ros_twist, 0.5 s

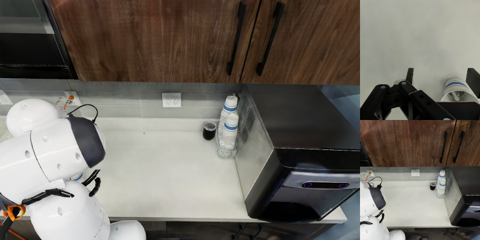R 450 229 211, 15 -18 -97, -96 19 -19, 74. Camera -150 -208 1004, 73 -2 -68, -1 -100 2

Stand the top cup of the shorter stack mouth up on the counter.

twist: {linear: {x: 0.025, y: -0.138, z: 0.028}, angular: {x: -0.18, y: -0.26, z: -0.35}}
gripper: {position: 0.073}
